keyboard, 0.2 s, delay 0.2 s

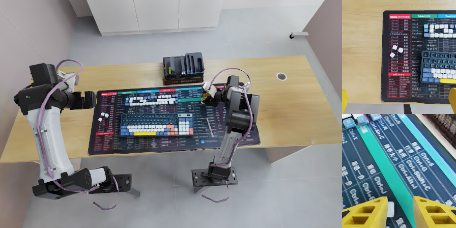R 177 898 560, -64 66 39, 45 -8 89, 25. L -370 615 374, -6 87 49, 100 2 8, 94. Camera 936, -1 89 45, 100 1 0

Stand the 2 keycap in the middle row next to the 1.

-
